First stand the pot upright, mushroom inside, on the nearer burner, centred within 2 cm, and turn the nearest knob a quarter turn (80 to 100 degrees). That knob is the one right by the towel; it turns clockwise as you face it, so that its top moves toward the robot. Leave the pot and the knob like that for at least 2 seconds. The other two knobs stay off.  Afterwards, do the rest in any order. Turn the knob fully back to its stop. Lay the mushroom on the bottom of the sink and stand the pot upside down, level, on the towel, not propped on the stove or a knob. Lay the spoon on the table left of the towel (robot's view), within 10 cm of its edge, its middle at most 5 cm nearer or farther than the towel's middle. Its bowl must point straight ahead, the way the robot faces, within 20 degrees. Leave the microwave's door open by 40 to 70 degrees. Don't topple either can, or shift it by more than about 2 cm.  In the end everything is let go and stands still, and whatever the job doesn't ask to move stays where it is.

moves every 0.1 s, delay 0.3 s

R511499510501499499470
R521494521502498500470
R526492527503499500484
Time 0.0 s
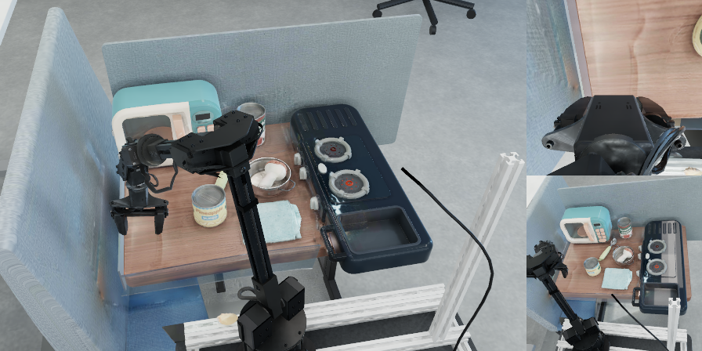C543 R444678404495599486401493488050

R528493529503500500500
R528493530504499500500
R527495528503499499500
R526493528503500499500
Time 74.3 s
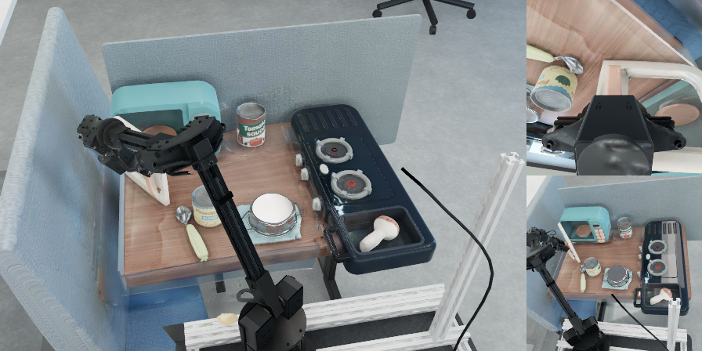C543 R444666434536585539575499434019

R500500500500500500519
R502500499499500499514
R508502501498501497500
R508501502
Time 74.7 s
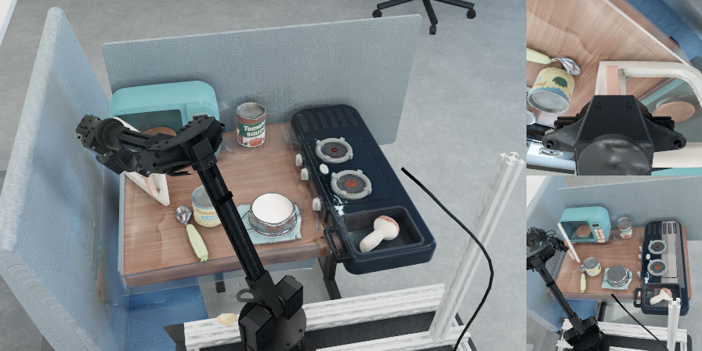C543 R441666434533585541576502435035

R505501502
R505501501
R504501501
R502501501
R495493494
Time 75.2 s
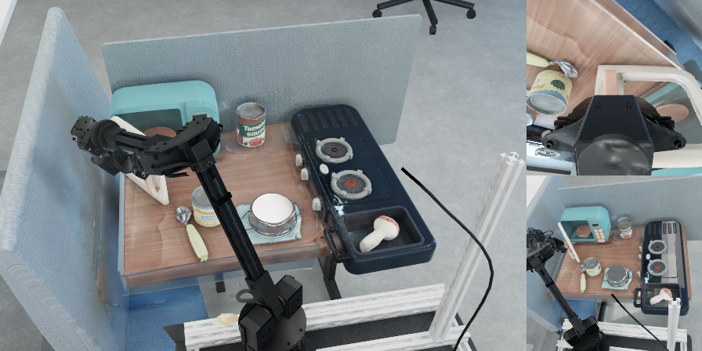C543 R441666434533585541576502435036

R487485488
R480475484
R477469481
R483479486501498502500
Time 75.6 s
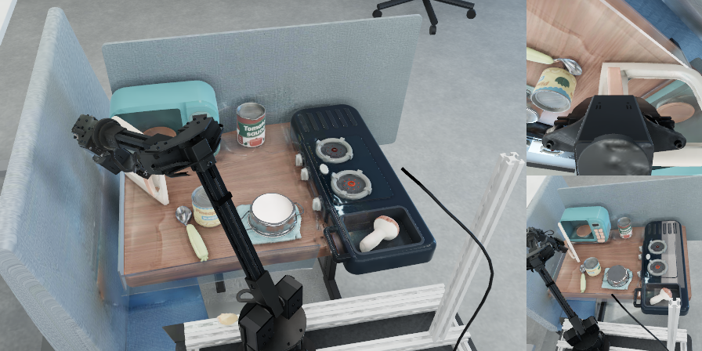C543 R442664433536585539574499433036

R491492493
R496497498
R497497498
R497497498
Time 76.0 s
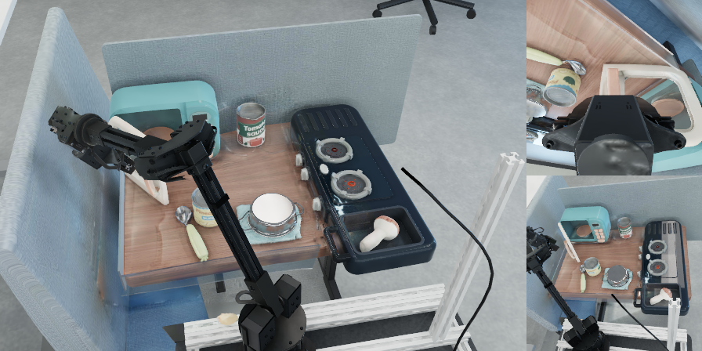C543 R436658428536585539575498434036

R497497498
R498498498
hold
hold
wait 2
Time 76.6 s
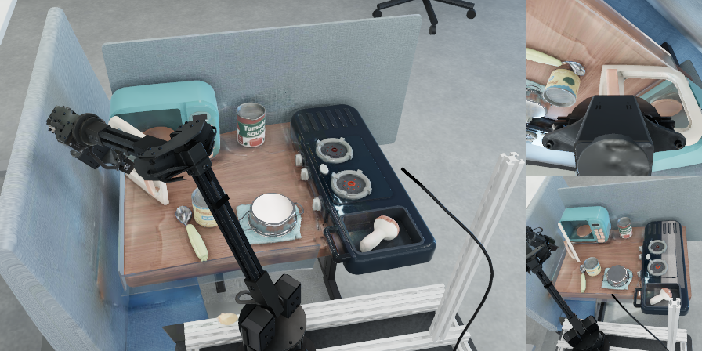C543 R436657428535585539575499434036

hold
hold
hold
hold
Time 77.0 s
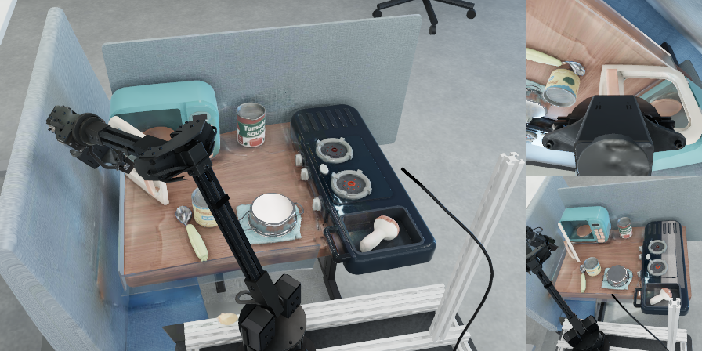C543 R436657428535585539575499434036

hold
hold
hold
hold
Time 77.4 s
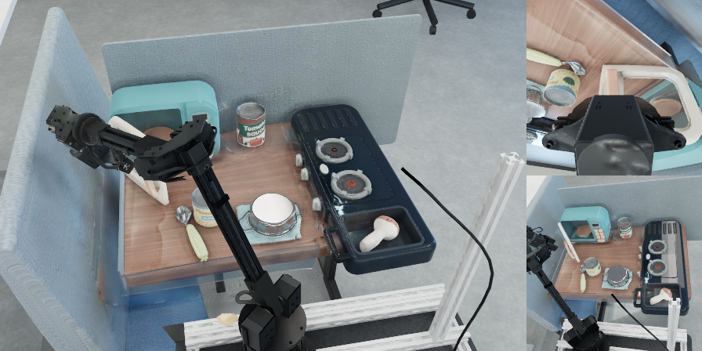C543 R436657428535585539575499434036

hold
hold
hold
hold
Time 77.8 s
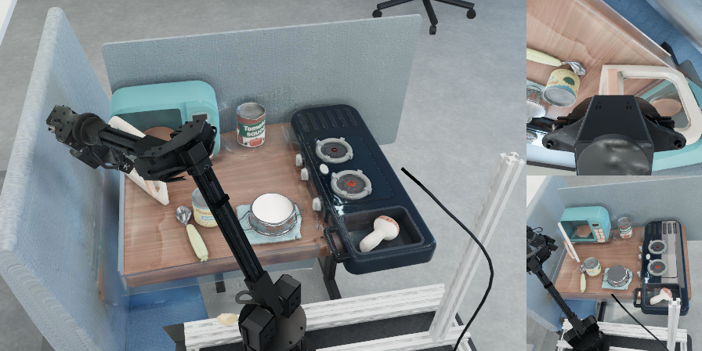C543 R436657428535585539575499434036

done
